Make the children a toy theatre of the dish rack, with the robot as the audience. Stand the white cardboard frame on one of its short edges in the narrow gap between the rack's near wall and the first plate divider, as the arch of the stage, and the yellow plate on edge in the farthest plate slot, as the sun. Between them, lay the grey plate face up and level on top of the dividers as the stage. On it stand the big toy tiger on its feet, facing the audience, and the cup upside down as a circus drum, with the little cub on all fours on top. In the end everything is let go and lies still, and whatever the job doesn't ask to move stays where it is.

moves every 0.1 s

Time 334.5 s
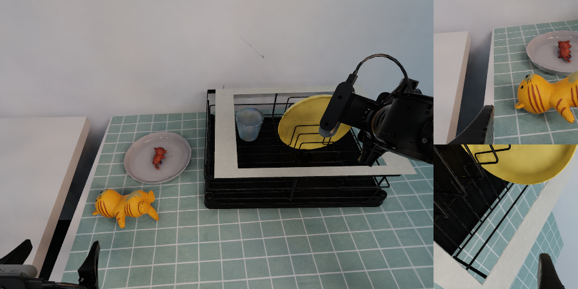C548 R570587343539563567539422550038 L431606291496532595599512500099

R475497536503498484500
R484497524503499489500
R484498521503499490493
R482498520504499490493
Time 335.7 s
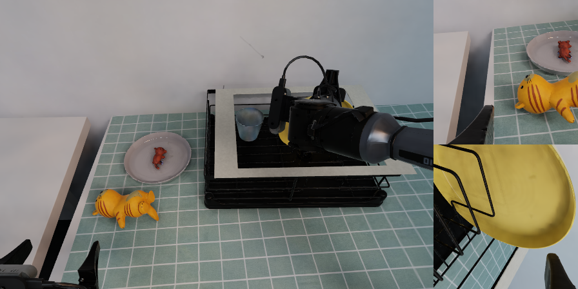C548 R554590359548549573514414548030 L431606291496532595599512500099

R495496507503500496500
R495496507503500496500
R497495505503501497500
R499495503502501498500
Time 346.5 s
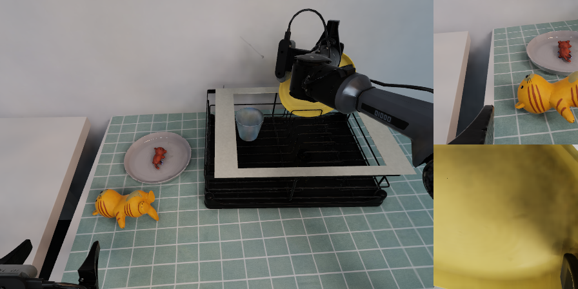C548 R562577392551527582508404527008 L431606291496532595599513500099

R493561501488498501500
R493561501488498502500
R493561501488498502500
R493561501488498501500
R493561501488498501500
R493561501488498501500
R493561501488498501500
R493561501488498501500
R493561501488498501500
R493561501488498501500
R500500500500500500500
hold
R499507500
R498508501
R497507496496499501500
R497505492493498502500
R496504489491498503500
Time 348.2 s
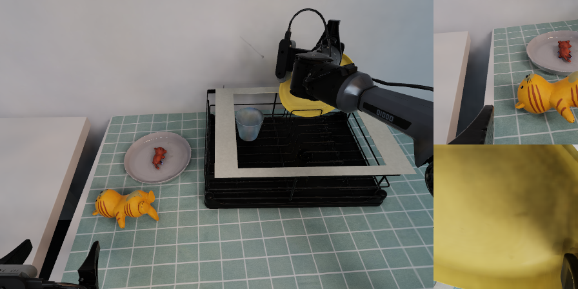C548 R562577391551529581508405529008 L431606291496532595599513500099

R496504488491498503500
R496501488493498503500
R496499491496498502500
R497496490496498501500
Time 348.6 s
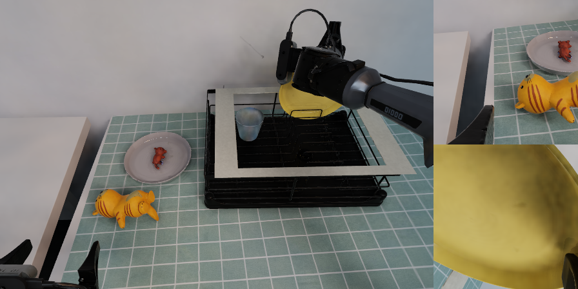C548 R562579389549538579511408537006 L431606291496532595599513500099

R497495489496498501500
R496494488495498501500
R496495490496498501500
R497496492
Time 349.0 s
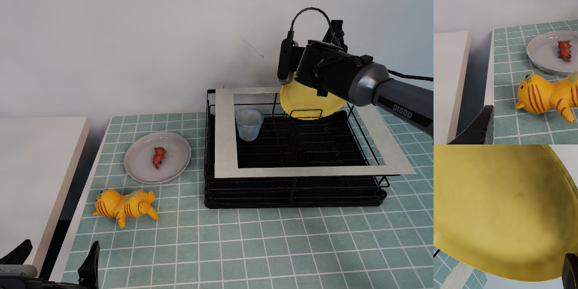C548 R562579386547542577511410542006 L431606291496532595599513500099

R497495494
R497496495
R497496496
R498496496
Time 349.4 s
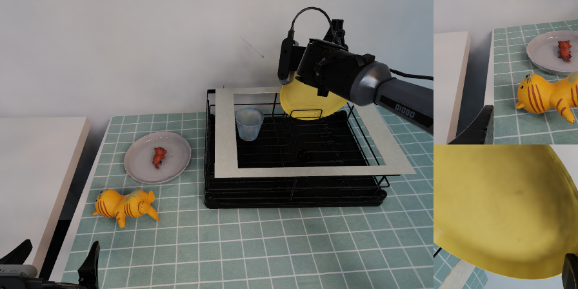C548 R562578386547543577511410543006 L431606291496532595599513500099

R498496497
R499497498
R499498499
hold
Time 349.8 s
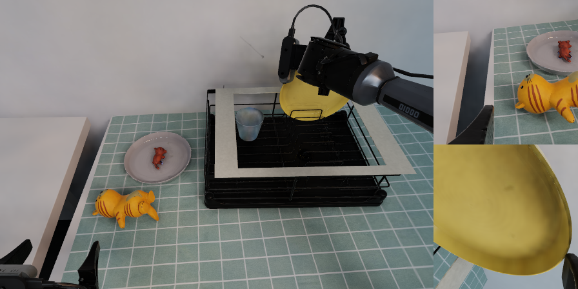C548 R562577385546542578512410542006 L431606291496532595599513500099

hold
R500503501
R500503501
R499503501
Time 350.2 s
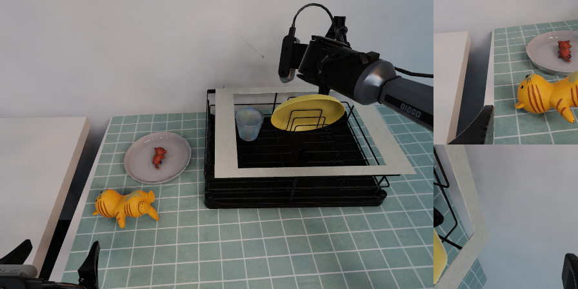C548 R562576385546542578512410542006 L431606291496532595599513500099

R499503501
R500503501
R499503501
R499502501
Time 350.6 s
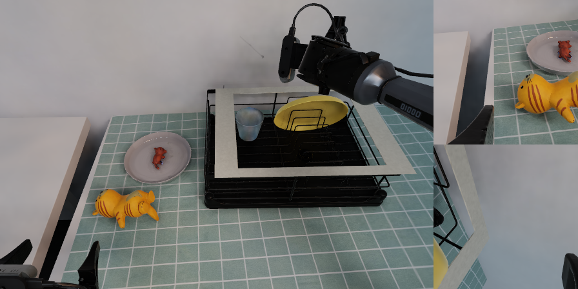C548 R562576385546542578512410542006 L431606291496532595599513500099

R500509492500501501514
R500516484
R499523474500501503507
R499522469502501505500
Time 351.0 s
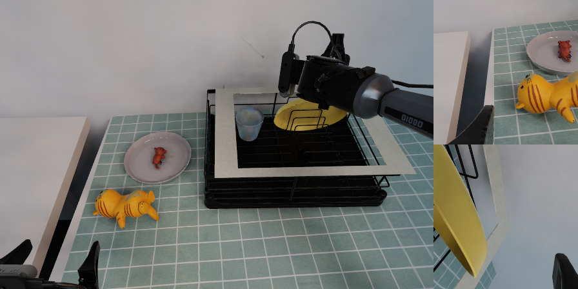C548 R562584379548544576512411544019 L431606291496532595599513500099

R499512477503501505500
R498513479503500505510
R498517478503500505510
R498523481503500505508
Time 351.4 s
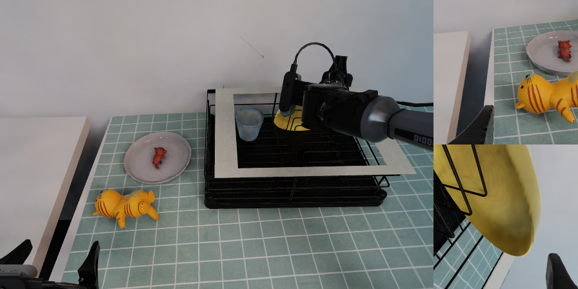C548 R562591371547545576515411543029 L431606291496532595599513500099

R499526486503500504500
R498522498503499503500
R498517508503499503500
R497511517502499502500
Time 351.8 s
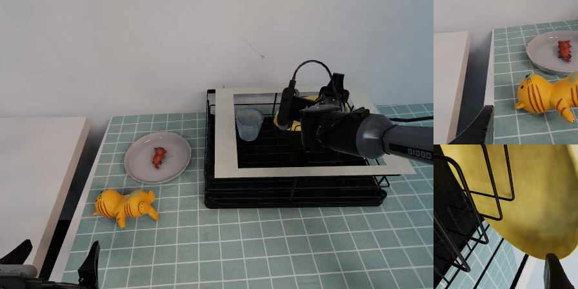C548 R561598370546544577517410541031 L431606291496532595599513500099

R499507521
R501501523
R502497523502500501500
R502496521502500501496
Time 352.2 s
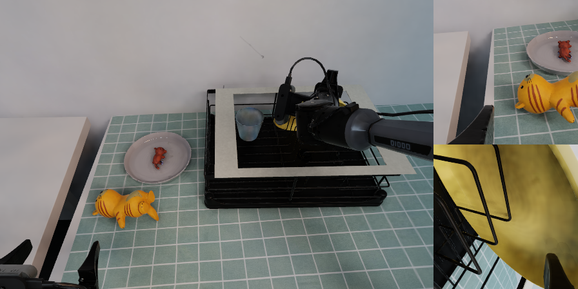C548 R561599375545543578517410540031 L431606291496532595599513500099

R501497519
R501496518500500501495
R501496517
R502496515
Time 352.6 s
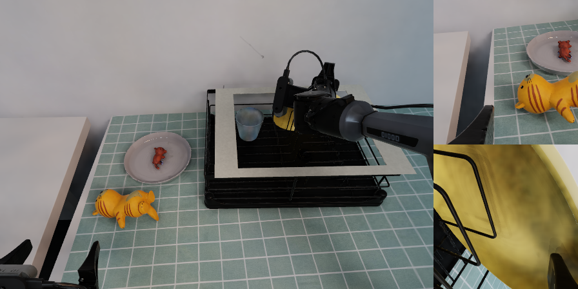C548 R560597382545543578516410540026 L431606291496532595599513500099

R502497513
R502498512
R502498511500501502495
R502498511501501502495
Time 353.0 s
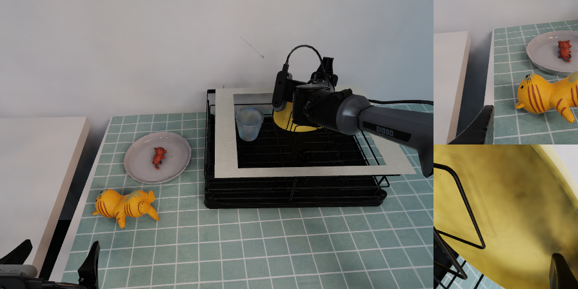C548 R561597384545543578516410540023 L431606291496532595599513500099

R502498511
R502498509
R502499506
R502499504
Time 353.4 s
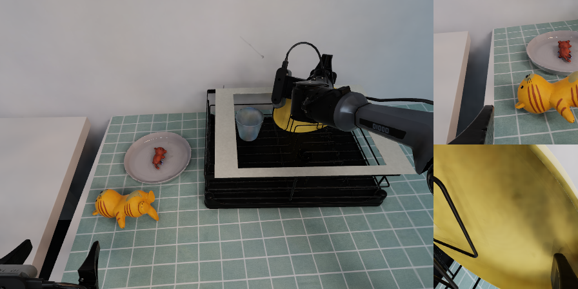C548 R561596387545542578516410539021 L431606291496532595599513500099

R502500503
R502500503
R502500503
R501500502
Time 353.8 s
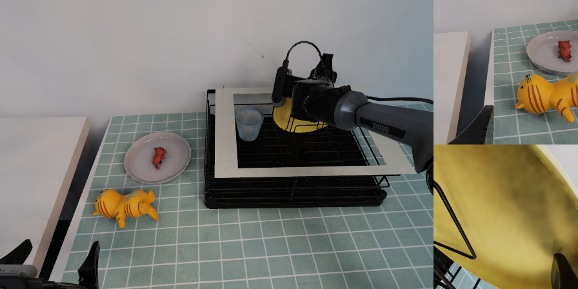C548 R561596387545543578517410539021 L431606291496532595599513500099

hold
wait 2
R499501497
R499501494502500500500
R499501495
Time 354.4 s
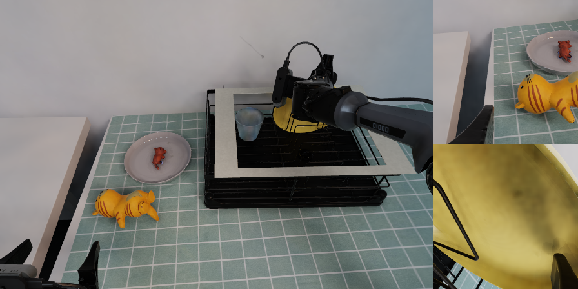C548 R561597387545543578518410539021 L431606291496532595599513500099

R497500493503499500495
R495497491504499500495
R496496492503499500500
R496494494
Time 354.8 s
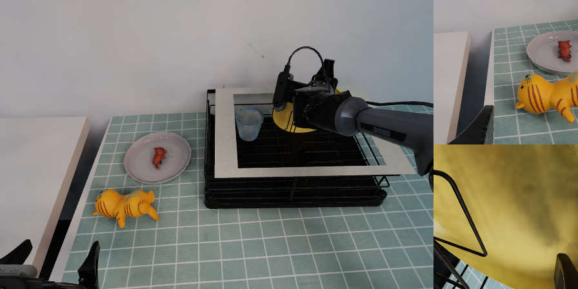C548 R561598386546541579519409537017 L431606291496532595599513500099

R497494496
R497494496501499499495
R497495496501499499495
R498495496501499499494
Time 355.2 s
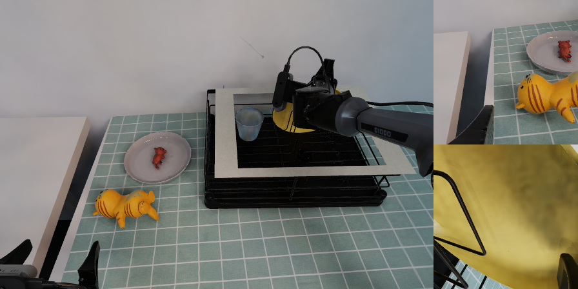C548 R561597385545541579518409537011 L431606291496532595599513500099

R499496497501500500495
R499497498501500500495
R500499499501500500495
R500499500501501500495
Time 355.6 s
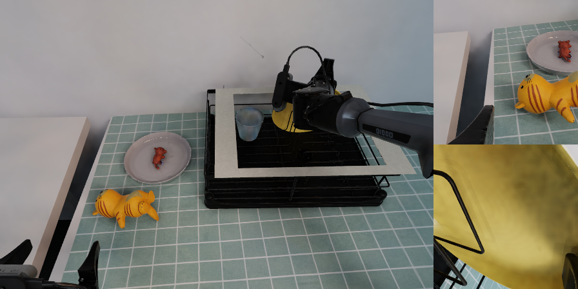C548 R561597385545540580518409536006 L431606291496532595599513500099

R501500500500501500495
R501500500500501500495
R501499500500501500506
hold
hold
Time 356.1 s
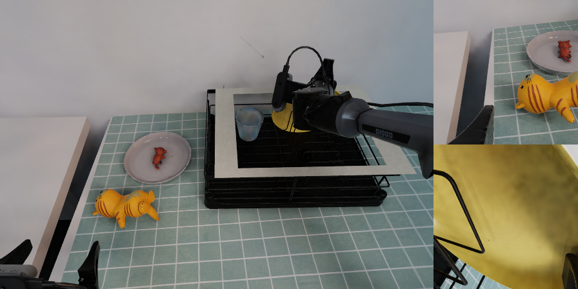C548 R560597385545540580517408536006 L431606291496532595599513500099

hold
hold
hold
hold
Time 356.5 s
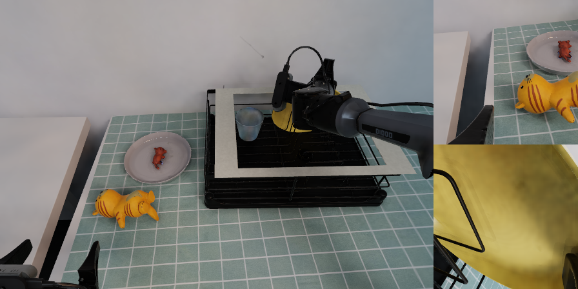C548 R561597384545540579518409536006 L431606291496532595599513500099

hold
hold
hold
hold
R500494501500499500500
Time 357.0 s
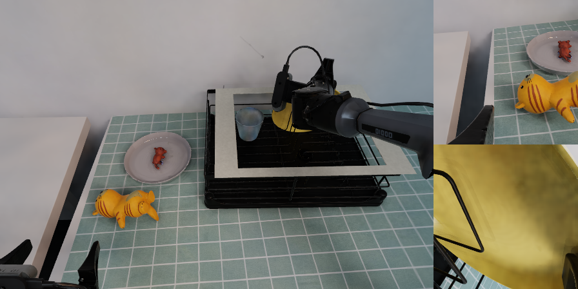C548 R560596385545540579517409537006 L431606291496532595599513500099

R501487500499498500500
R500478499
R501470498498498500500
R502462497
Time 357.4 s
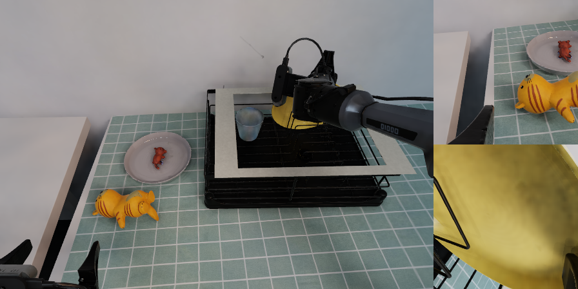C548 R559591385544542580516409539006 L431606291496532595599513500099

R503459496
R505458495
R505458495
R504458494502500500500
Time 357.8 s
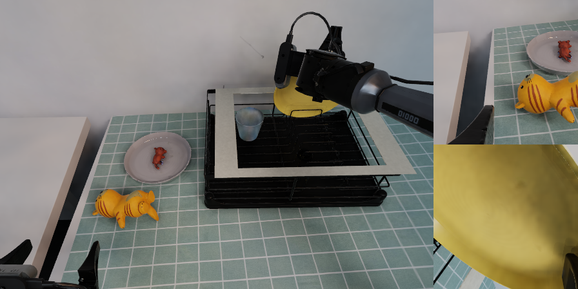C548 R559579384544542579516409539006 L431606291496532595599513500099

R504458494
R503467493506500500500
R502475492509499500500
R501486494508499500500
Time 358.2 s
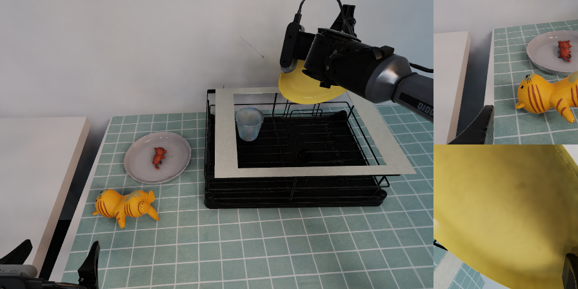C548 R561569382545537581517407533006 L431606291496532595599513500099

R500493497505499500500
R499496499
R498497499
R498497499
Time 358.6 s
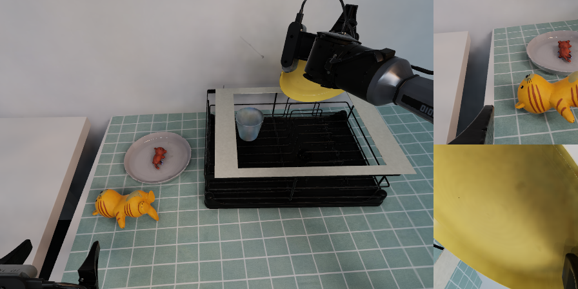C548 R562568382546535582517406531006 L431606291496532595599513500099

R498498499
R498498499
R498498500
R499499500
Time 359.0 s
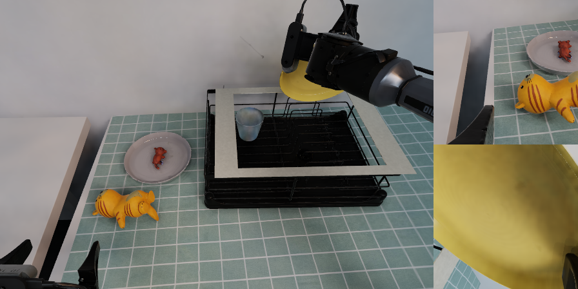C548 R561568382545535582517406530006 L431606291496532595599513500099

R499499500
hold
hold
R500503502501500500500
R499506503503500500500
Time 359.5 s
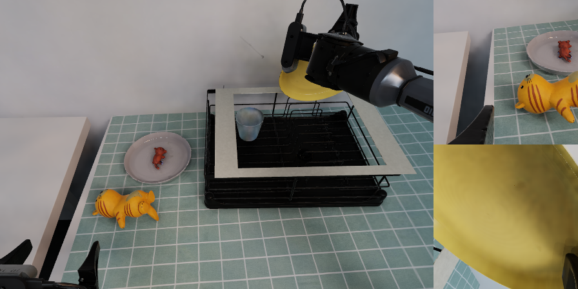C548 R561568382544534583517406530006 L431606291496532595599513500099

R499507504503500500500
R499508505503500500500
R499509506
R499510505
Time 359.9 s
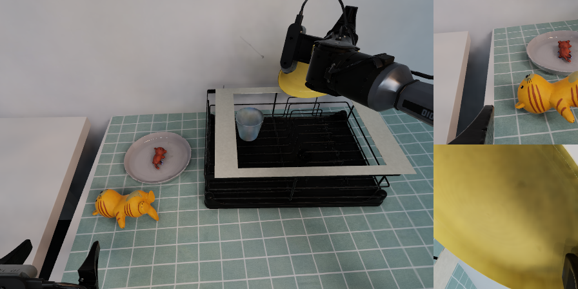C548 R561568383544531584517405526006 L431606291496532595599513500099

R499512506
R499513507
R499511506
R500509505
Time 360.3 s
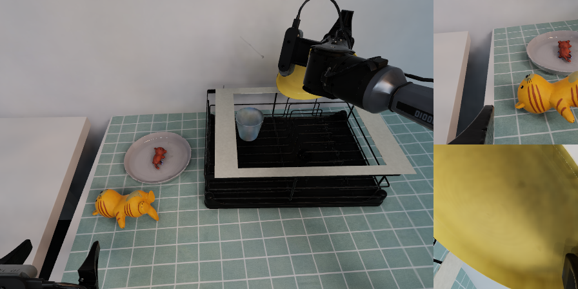C548 R560570384543531585517405526006 L431606291496532595599513500099

R500506504
R501504503
R501504503
R501504503
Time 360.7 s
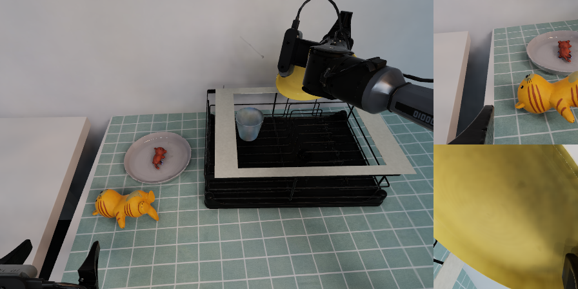C548 R560571384543531585517405526006 L431606291496532595599513500099

R501503503
R501502502
hold
R502500500
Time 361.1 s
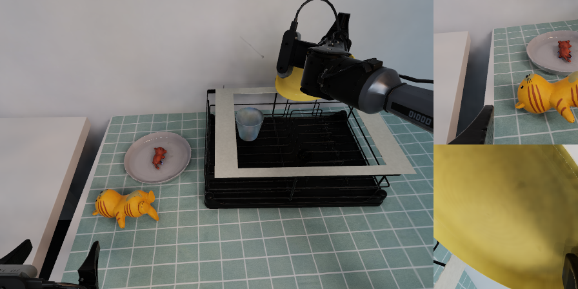C548 R560571385544531584516405527006 L431606291496532595599513500099

hold
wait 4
R501501501
R502503501
R502505502
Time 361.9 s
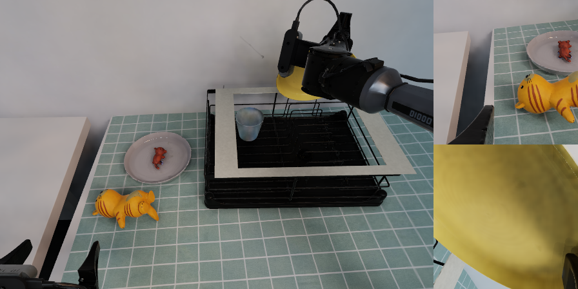C548 R561571385544531584517405526006 L431606291496532595599513500099

R501507502
R500510501
R499512501
R499513501
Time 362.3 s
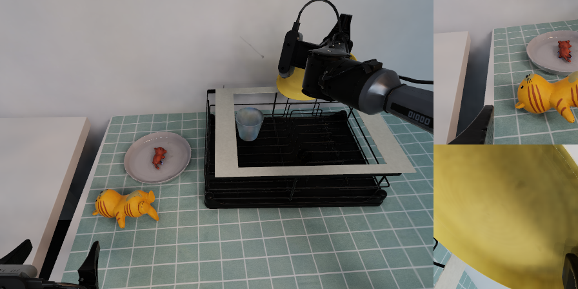C548 R561572385544530584517405525006 L431606291496532595599513500099

R499513501
R499510500
R500508500
R500506500
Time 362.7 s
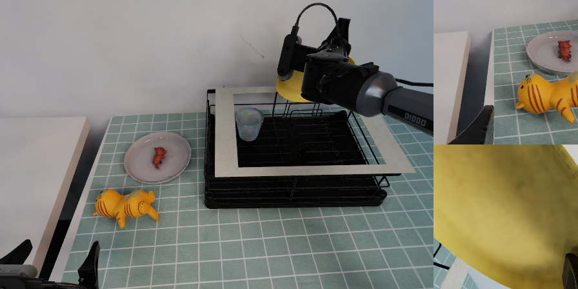C548 R561574386544530584517405525006 L431606291496532595599513500099

R500506500
R500506499
R500506499
R499505499
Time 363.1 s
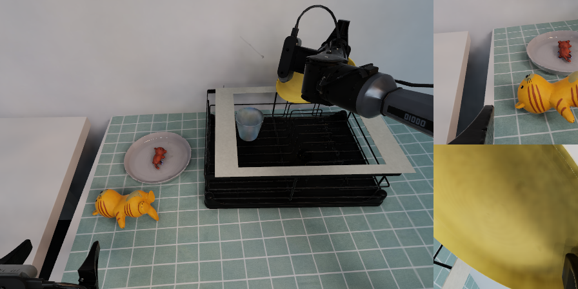C548 R561575385544531584517405526006 L431606291496532595599513500099

R499502500
hold
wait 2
R499503502498500500508
R499506504496500500500
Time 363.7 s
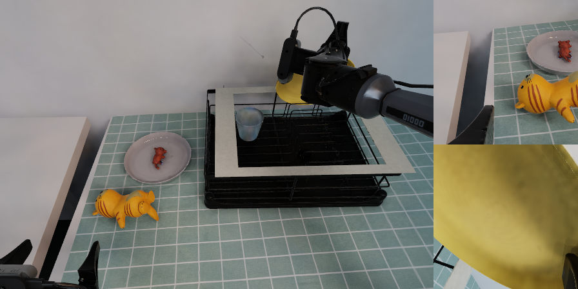C548 R561576386544532584516405527006 L431606291496532595599513500099

R500508508494500500500
R500508511493500501500
R501510513492500501500
R500512513492500501500
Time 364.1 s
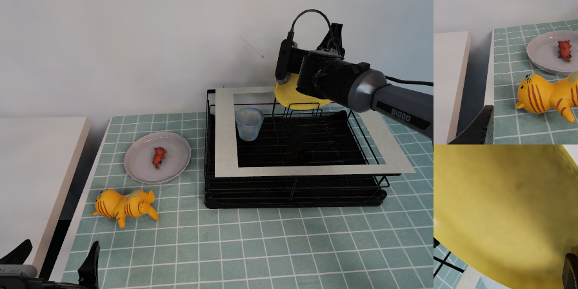C548 R561580389544538581516408535006 L431606291496532595599513500099

R500517512492500501500
R500521512492500501500
R501523509494501501500
R501521506496501501500
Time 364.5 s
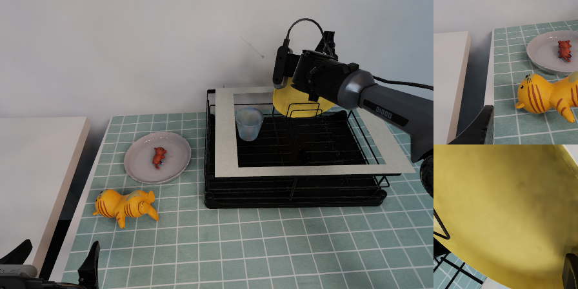C548 R560588392544545578516411543006 L431606291496532595599513500099

R501517504
R500510503
R500508502
R500508502500500501500
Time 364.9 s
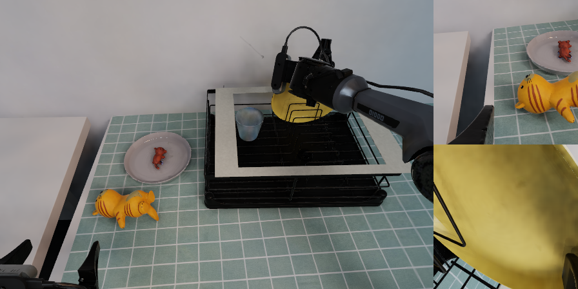C548 R560592393544546577517412544006 L431606291496532595599513500099

R501509502
R501509502499500500500
R501509502
R501509502
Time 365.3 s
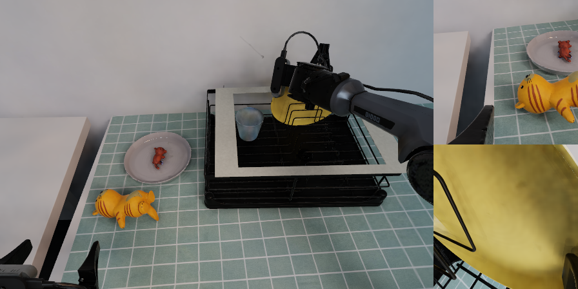C548 R560595394544547576517412545006 L431606291496532595599513500099

R501506501
R501503500
hold
hold
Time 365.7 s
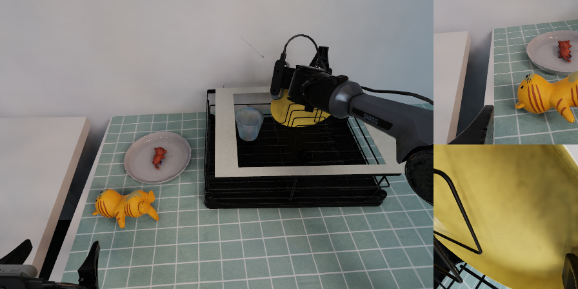C548 R561597394544547576517412545006 L431606291496532595599513500099

hold
hold
R501499500500500500514
R501499500500500500513
R500499500499500500508
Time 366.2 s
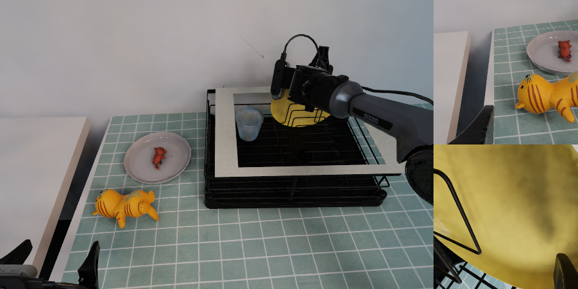C548 R561597394544547576517412545018 L431606291496532595599513500099

hold
hold
hold
hold
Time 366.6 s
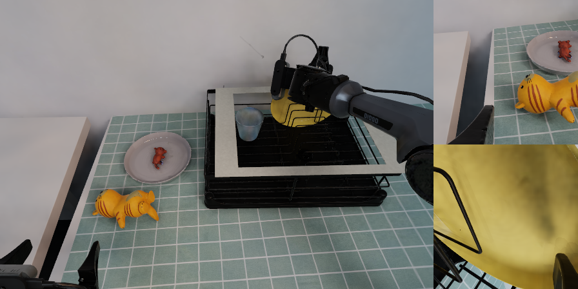C548 R561597394544548576516412545018 L431606291496532595599513500099

hold
hold
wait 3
R496494492
R492487484
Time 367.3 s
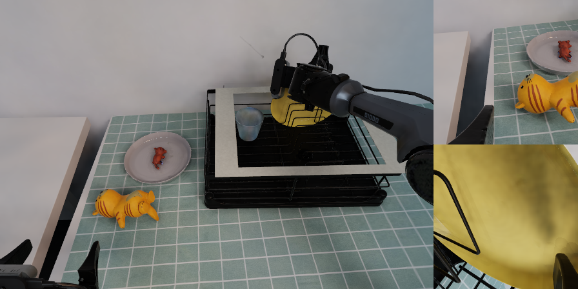C548 R560596393544548576517412545018 L431606291496532595599513500099

R485482474500502504500
R479480467500504507500
R478490472500508514500
R481501480500511518500
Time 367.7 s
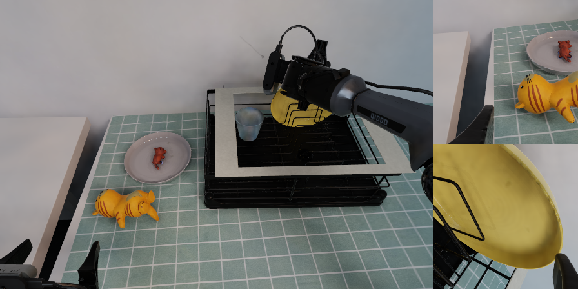C548 R554590386542551575527414543018 L431606291496532595599513500099

R484509487500512521500
R486510490500513522500
R485514491499513522500
R483516491499513521500
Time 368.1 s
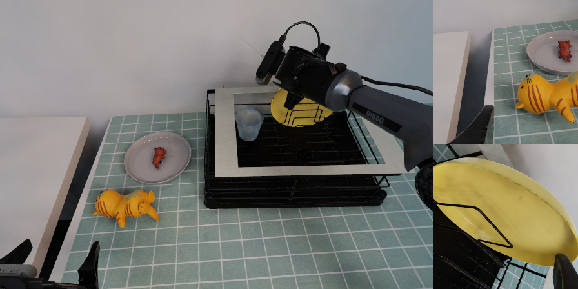C548 R550591383539560570553423536018 L431606291496532595599513500099

R482516491499513521500
R481516491499512521500
R482515491499512522505
R482515491499512522505
